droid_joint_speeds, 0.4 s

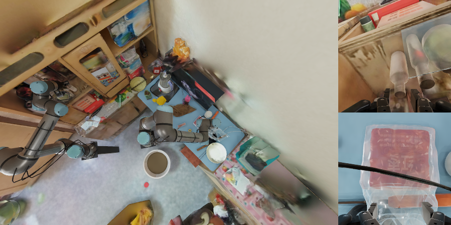R joints -12 -62 97 -126 -88 40, 7 -947 72, 2 -3 -100, 62 -79 4, 70. L joints 58 -102 99 -112 -68 -39, 545 240 441, 54 11 -84, -20 98 0, 36. Camera -124 -517 1425, 26 -5 -96, -19 -98 0

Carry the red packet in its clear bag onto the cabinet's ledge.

[0.00, 0.01, 0.01, -0.02, 0.00, 0.00, 0.20, 0.01, 0.00, 0.02, -0.03, 0.00, 0.01, 0.59]
